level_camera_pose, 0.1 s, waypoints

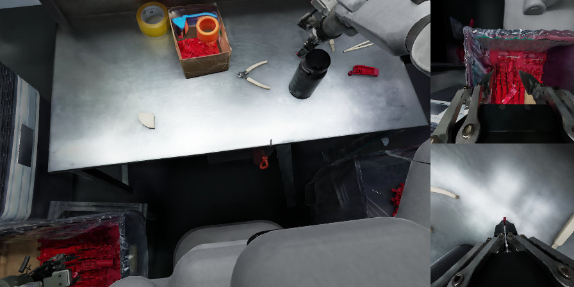R 292 840 585, -19 96 18, 67 -1 74, 6. L -422 937 -105, 26 95 16, 16 12 -98, 56. Camera 849, 0 95 30, 100 0 0
R573710396481596518567499574006 L395734224526595516516512402056

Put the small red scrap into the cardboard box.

R573710396481597517567500574000 L394734224526595516516512402056
